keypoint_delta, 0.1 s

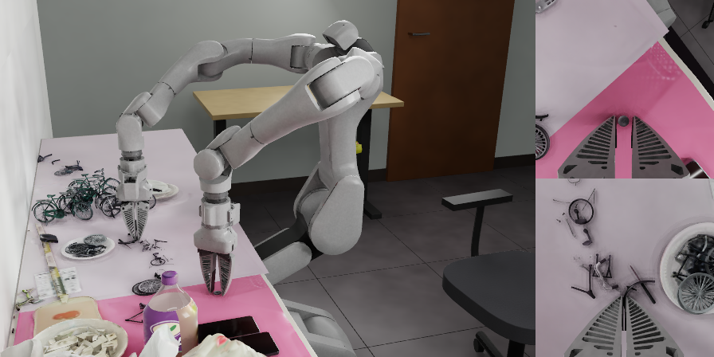R -385 801 1703, -1 100 -2, -99 -1 -10, 3. L -124 797 1392, -1 100 1, 92 1 -39, 26. Base. Camera 816, 0 34 94, 100 0 0

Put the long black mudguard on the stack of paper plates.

R502488501496500500505500501 L500486501497501502506501498 B500500500
